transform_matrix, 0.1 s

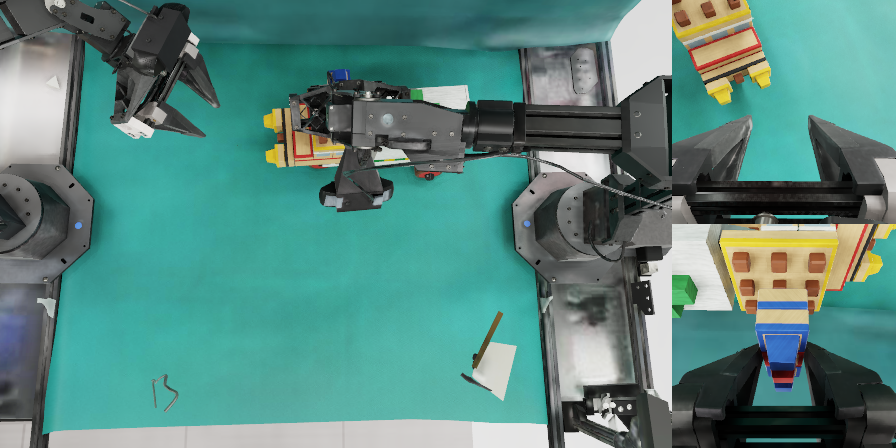R 144 -51 218, 50 6 -86, -11 99 1, 30. L 122 145 215, -27 -60 -75, -94 33 8, 46. Camera -145 -12 826, 18 -5 -98, 0 -100 5
right matrix: -0.857 -0.106 0.504 0.144 -0.089 0.994 0.059 -0.051 -0.507 0.006 -0.862 0.218; gripper: 0.030
left matrix: -0.199 -0.941 -0.274 0.122 -0.729 0.329 -0.600 0.145 0.655 0.081 -0.752 0.215; gripper: 0.046

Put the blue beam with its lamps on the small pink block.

right matrix: -0.858 -0.097 0.504 0.149 -0.081 0.995 0.055 -0.052 -0.507 0.006 -0.862 0.210; gripper: 0.000
left matrix: -0.199 -0.941 -0.273 0.122 -0.729 0.328 -0.600 0.145 0.655 0.080 -0.752 0.215; gripper: 0.045
